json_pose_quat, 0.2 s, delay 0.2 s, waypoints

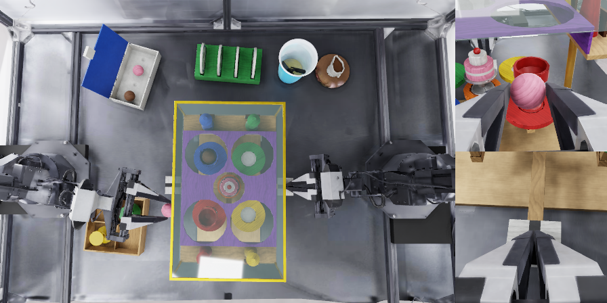R -20 -156 62, -6 84 -53, 100 6 0, 0. L -66 134 194, -16 -98 -9, -99 16 1, 29. Camera -2 -7 865, 9 1 -100, 0 -100 -1
{"right": {"position": [-0.020, -0.156, 0.062], "rotation": [0.353, -0.600, -0.638, -0.329], "gripper": 0.000}, "left": {"position": [-0.066, 0.134, 0.194], "rotation": [0.516, 0.481, -0.559, 0.436], "gripper": 0.029}}

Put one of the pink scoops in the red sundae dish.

{"right": {"position": [-0.020, -0.157, 0.062], "rotation": [0.354, -0.600, -0.638, -0.328]}, "left": {"position": [-0.071, 0.123, 0.197], "rotation": [0.521, 0.472, -0.558, 0.440], "gripper": 0.018}}
